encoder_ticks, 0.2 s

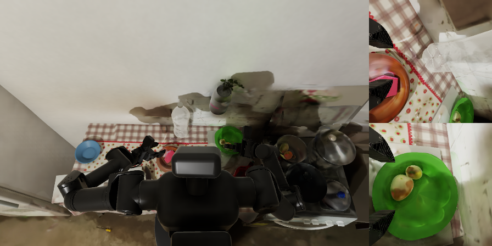R joints 6 -35 0 -109 -77 61 -33, 391 -269 90, 44 18 -88, -6 -97 -24, 82. L joints -7 67 -45 -115 46 20 -1, 382 187 119, 51 -51 -69, -71 -70 0, 55. Camera -155 39 1399, 49 -1 -87, -2 -100 -1
2121,1650,2050,809,1168,2743,1673,82,1966,2809,1531,743,2574,2281,2041,55

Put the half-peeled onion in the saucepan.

2122,1651,2052,811,1170,2742,1674,82,1966,2809,1531,743,2574,2281,2041,55
